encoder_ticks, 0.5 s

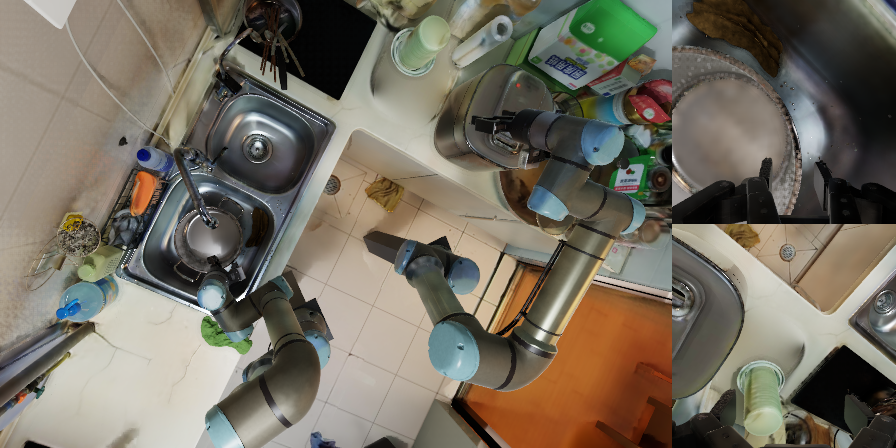R joints 47 -110 96 -92 -74 -25, 434 -374 642, 37 4 -93, 22 97 13, 88. L joints 98 -75 151 -169 -91 -76, 298 435 141, 5 -1 -100, -99 9 -5, 38. Camera 478 213 1555, -14 -15 -98, -39 -90 19
2588,792,3143,1004,1206,1759,88,3166,1196,3761,122,1014,1184,38

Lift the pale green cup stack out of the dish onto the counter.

2648,1136,2843,1083,1154,2098,88,3166,1196,3761,122,1014,1184,38
